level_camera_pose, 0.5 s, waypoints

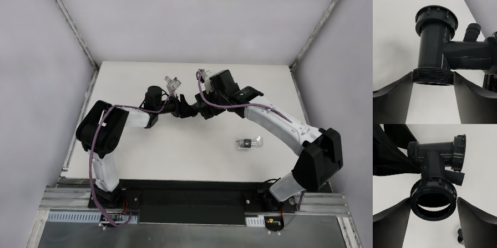R 94 672 451, -35 77 54, 84 1 54, 67. L 24 749 496, 90 25 37, 44 -66 -61, 57. Camera 846, 0 87 49, 100 0 0
R523668363465577554584501554067 L506687374590525537544434439057

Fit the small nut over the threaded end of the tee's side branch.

R524672362454555570584502554025 L506687374590525536543434439017
